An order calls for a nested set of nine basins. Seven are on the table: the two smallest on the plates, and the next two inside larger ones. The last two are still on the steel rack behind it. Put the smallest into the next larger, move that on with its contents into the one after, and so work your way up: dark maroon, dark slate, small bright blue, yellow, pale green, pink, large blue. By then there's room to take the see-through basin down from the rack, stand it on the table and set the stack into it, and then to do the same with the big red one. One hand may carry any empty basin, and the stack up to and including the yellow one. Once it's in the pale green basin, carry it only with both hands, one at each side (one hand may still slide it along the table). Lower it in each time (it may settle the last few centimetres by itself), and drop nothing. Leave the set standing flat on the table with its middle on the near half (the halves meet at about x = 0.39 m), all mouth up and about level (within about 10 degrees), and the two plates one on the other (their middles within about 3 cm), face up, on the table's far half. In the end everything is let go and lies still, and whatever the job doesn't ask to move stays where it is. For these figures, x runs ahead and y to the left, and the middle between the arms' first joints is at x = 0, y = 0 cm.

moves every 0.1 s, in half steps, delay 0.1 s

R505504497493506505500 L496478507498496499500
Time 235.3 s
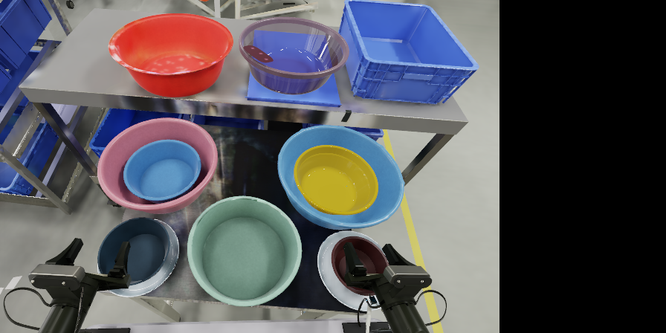C553 R574641304493527596401486497086 L426641302504524597400495505085

R512506492485510508500 L490458515496494499500
R519508487477518514489 L483424528494488498500
R523500486471522517489 L478396537495486496500
R523484486472526520480 L474386544495486496500
R520474486474526520485 L475388547494486495500
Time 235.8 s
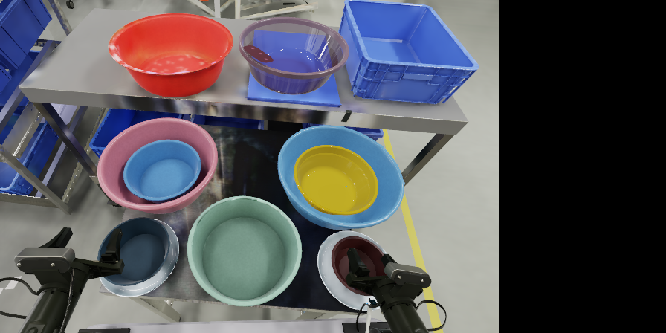C553 R579648301502545589403479513068 L422629306496529596400496497085

R519476485474526520479 L473394548492486493500
R516478485474524520485 L470396549492486493500
R515480483473522519479 L474410541494488495500
R515480483473524519486 L478424534495490496500
R514482481473524522489 L487452521
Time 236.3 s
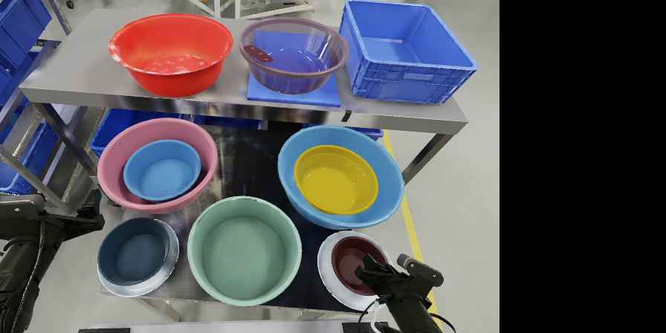C553 R583650297511565575411472537034 L417610315488534593401499487085

R513484482472524523494 L495474512
R513488479472524523500 L499486504
R514492478470526525500 L500486503
R517496475470524525500 L502484501
R517498472469524526500 L502484501
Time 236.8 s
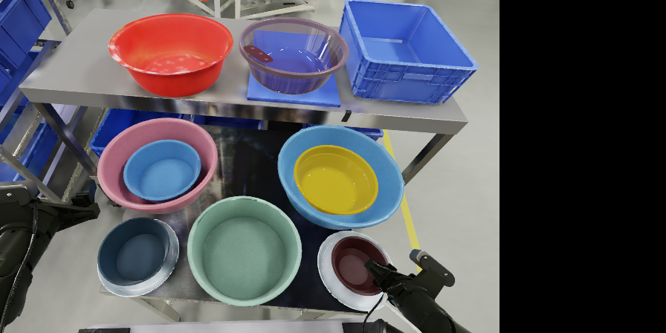C553 R588652292513582556426470560029 L416608316487536592401499486085

R514496475475518523500 L502488501
R506494481480510523500 L502492501
R497488492490502515500
R492484501496498510500
R489480506501496508500
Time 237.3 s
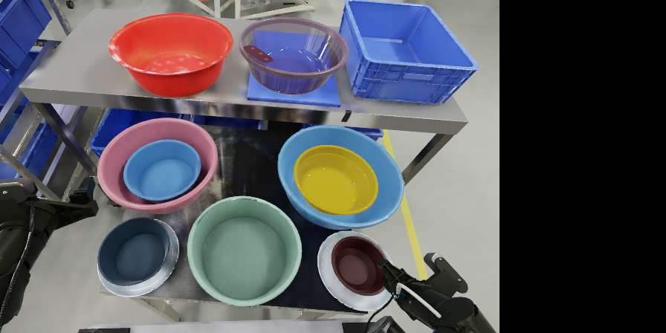C553 R592655287511590543437473573029 L416606316487535593401500486085

R488480505502496507500
R486480507502494507500
R486480507502494507500
R489484506500496506500
R492492503
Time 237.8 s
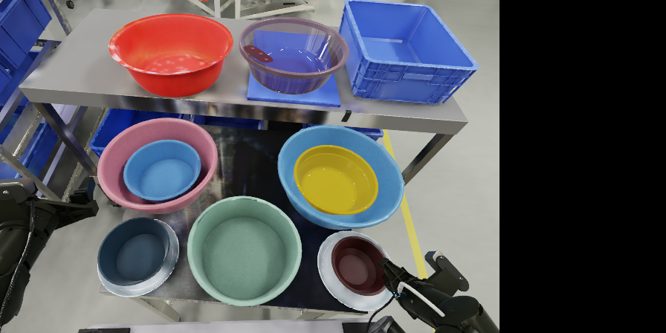C553 R591653288508590543436472571029 L416606316487535593401500486085

R496496502
hold
hold
hold
hold
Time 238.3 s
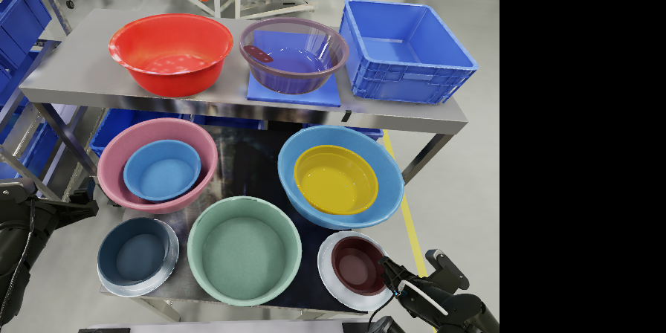C553 R590653288507590543437471572029 L416606316487535593401500486085

R501516498
R500532500
R497546503
R495552506
R496546507
R498538506
R502524504
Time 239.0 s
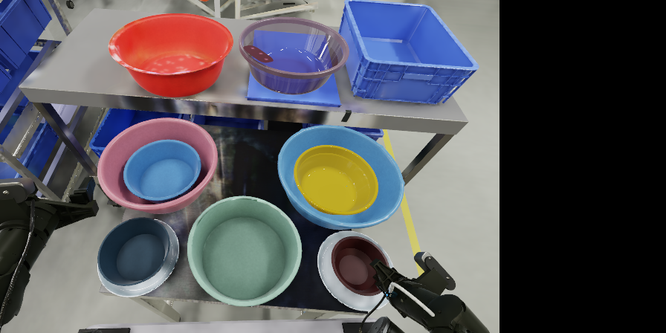C553 R588661289506590543436470571029 L416606316487535593401500486085

R504514501
R506508500
R504508498
R504508498
R505508497
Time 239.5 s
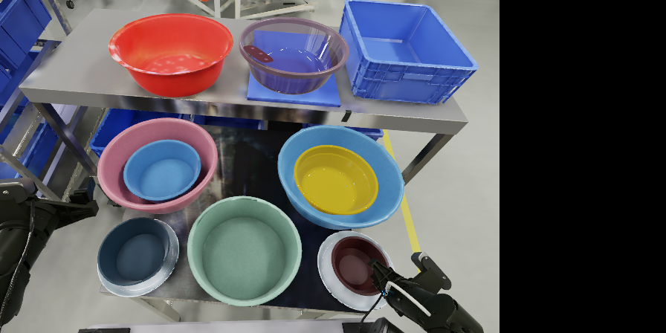C553 R589662290506590543436470571029 L416606316487535593401500486085

R504506498501500498472
R501502498501500498472
R500500500501498498487
R499500502500500500494
R500500500500500500495
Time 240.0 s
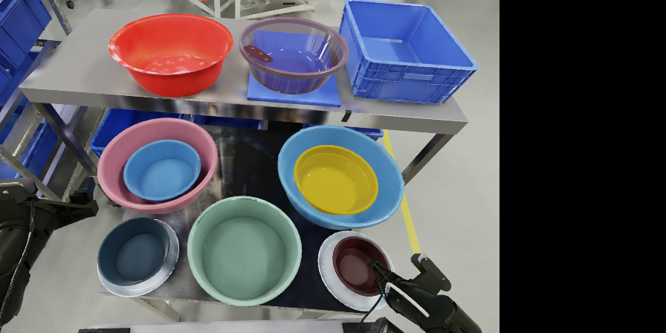C553 R589662289507590543436471571006 L416606316487535593401500486085

R500500500500500500495
R493490499500496500495
R484478497502492501495
R474464496500486503495
R467452498500480503495
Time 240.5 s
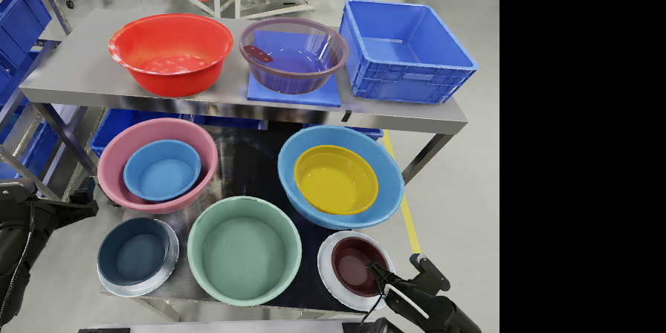C553 R587661289505590543434471569006 L416606316487535593401500486085

R466448502500480503495
R468450503500482503495
R480464501502490501495
R492478501
R499486502
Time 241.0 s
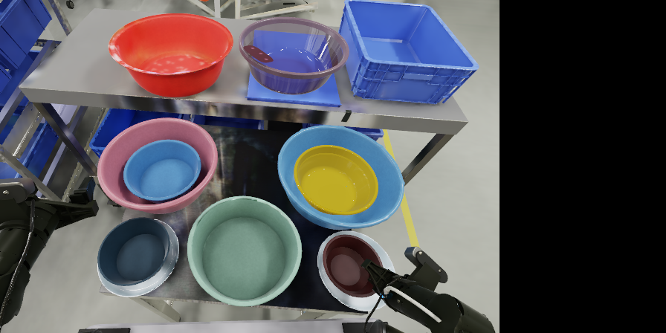C553 R581654289498590543427469561006 L416606316487535593401500486085

R502488501
R503488503
R503488503
R502490504
R500494503
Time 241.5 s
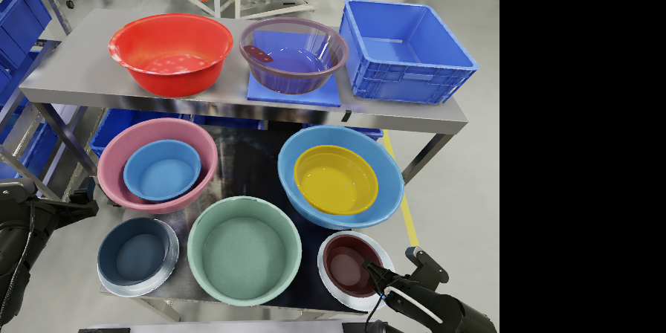C553 R581653289499590544427469561006 L416606316487535593401500486085

hold
hold
hold
hold
R492488501500492500495
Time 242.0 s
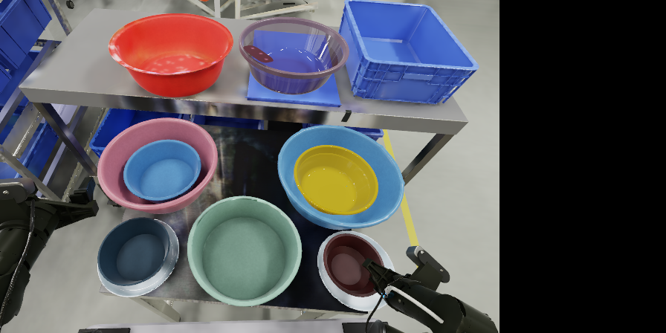C553 R581653289499590544427469561006 L416606316487535593401500486085

R480476501499486502495
R469466502499482502495
R465466501497482503495
R463470505497482503495
R464472508496482502495
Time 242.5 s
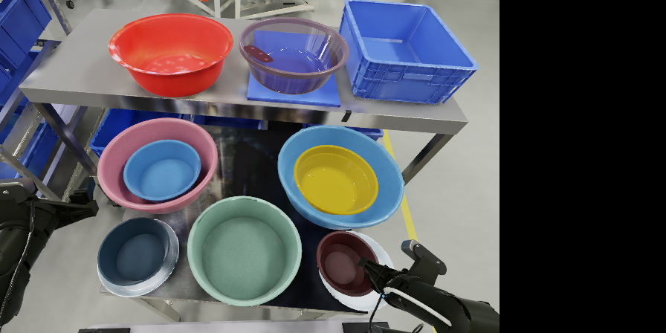C553 R575646290492589544420468550006 L416606316487535593401500486085

R457472513496480499495
R451472516497480497495
R439472521498476499495
R428472524501474498495
R408470526503470497495
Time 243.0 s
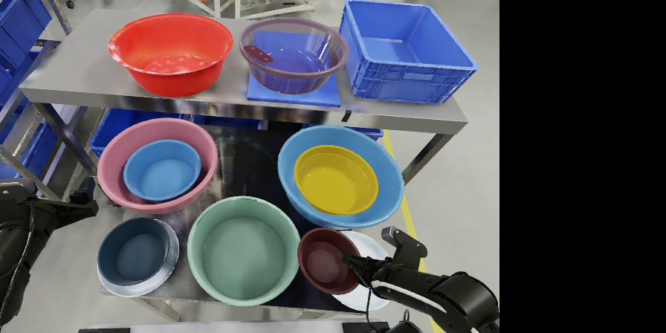C553 R562640292482590538412467535006 L416606316487535593401500486085

R391468529507468498495
R380470530508468499495
R376474529508468499495
R374478528508470499495
R374480528510472501495
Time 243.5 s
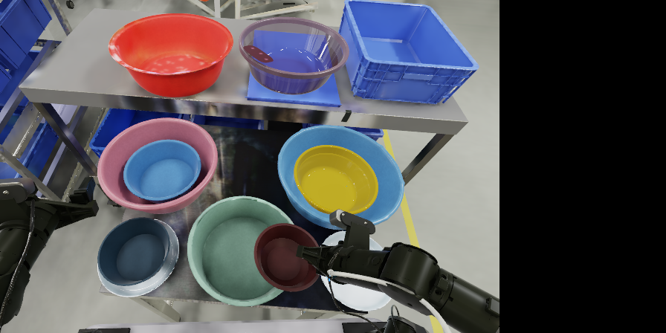C553 R534636297474591531406469512006 L416606316487535593401500486085

R373482529510474501495
R373480529510474501495
R374480531510474501495
R374478531513472501495
R377478530511472502495
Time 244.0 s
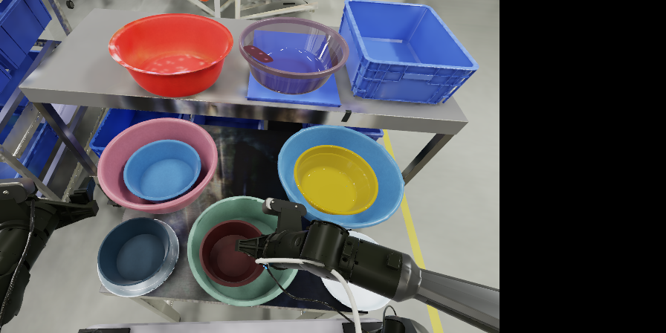C553 R508636301472592527404471498006 L416606316487535593401500486085

R376476529510472504495
R377476530510472504495
R379474529512470505495
R383478530510470506495
R387478528510470506495
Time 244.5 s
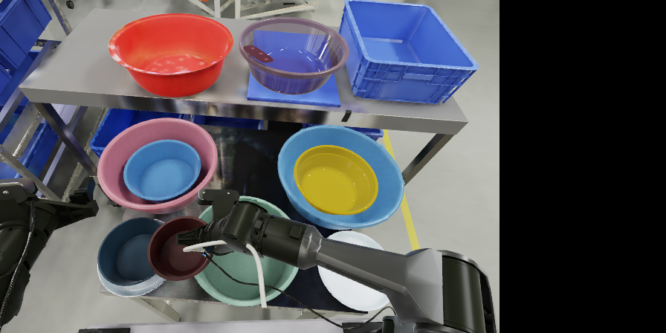C553 R479640308469592522406473480006 L416606316487535593401500486085

R391482527509468508495
R395484525511468509495
R416490519509470508495
R439492515509476508495
R471470509509484508495
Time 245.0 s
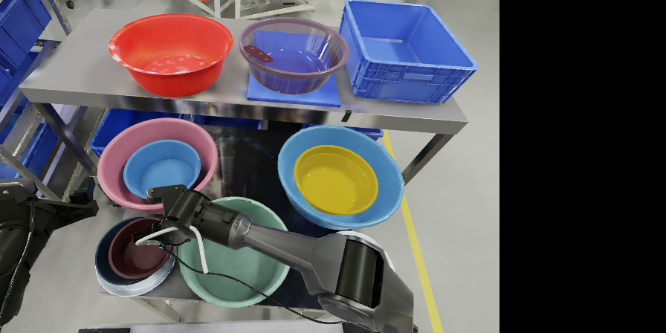C553 R456647313463591517412471462006 L416606316487535593401500486085

R496470505506492505495
R507470501505496504495
R510470501505496504495
R511468502505496504495
R511468502506496502495
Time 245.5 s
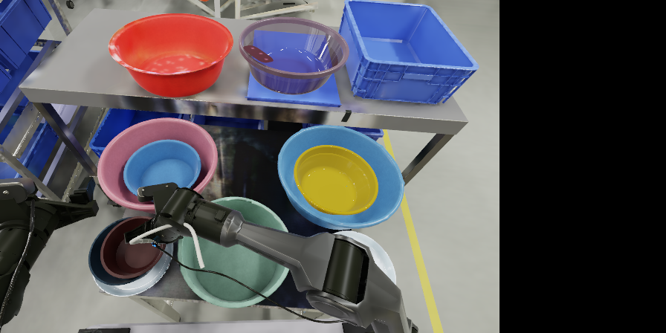C553 R454647313461591517413471460006 L416606316487535593401500486085

R511470499
R511472499
R507474501
R503474503
R500476503
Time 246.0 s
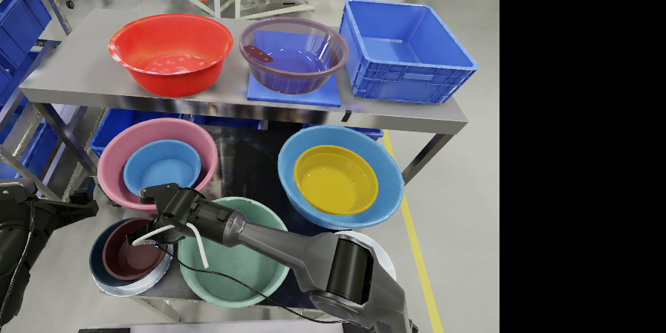C553 R456647313462591516414472458006 L416606316487535593401500486085

R497480503
R496484505
R496490502
R496492502
R496494502
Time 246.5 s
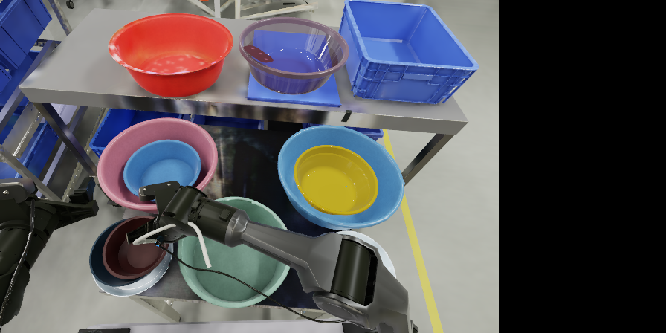C553 R456644313461590518414471458006 L416606316487535593401500486085

R496496502
R496496502
R496496502
R496496502
R497498500
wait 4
R490492496494508500495
R480484493490514502495
R469490486500522503495
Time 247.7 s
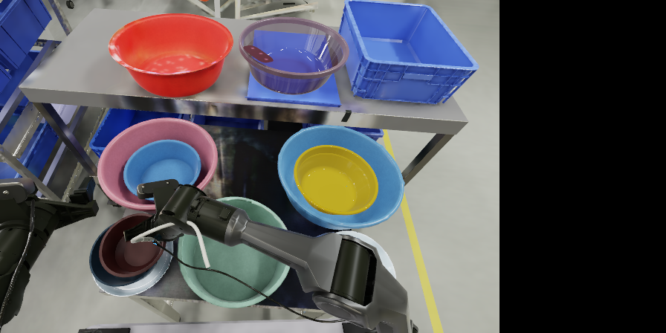C553 R453641313459589519413468462006 L416606316487535593401500486085

R465502482511528499495
R466528481517528499495
R472544486517524499495
R483558504501512498495
R494566519486502495495
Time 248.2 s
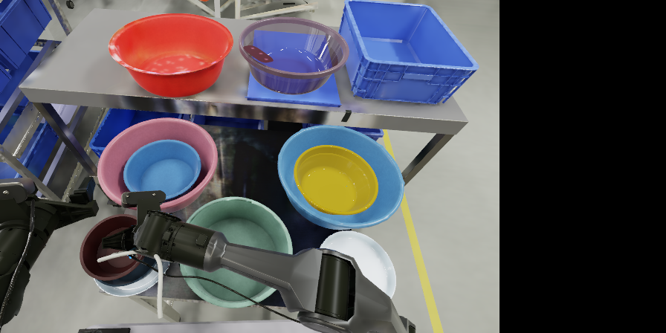C553 R446644309460586531409468473006 L416606316487535593401500486085

R501564523480496493495
R506554527480494496495
R505530518489496498495
R505512510494496498495
R503504505
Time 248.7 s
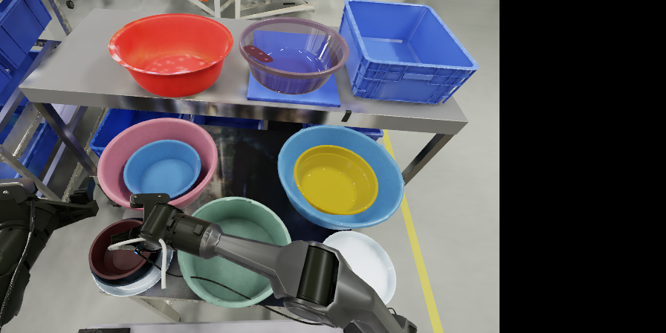C553 R447653312462590520409467476006 L416606316487535593401500486085

R503502503
R504504501
R504504501
R504504501
R504504501
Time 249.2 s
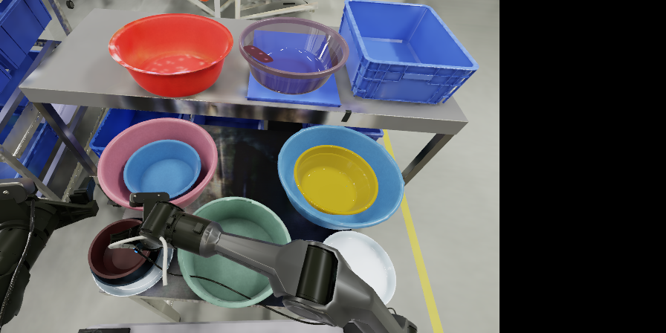C553 R446653312462590520409467474006 L416606316487535593401500486085

R503502500
hold
hold
hold
R502500501500502500514
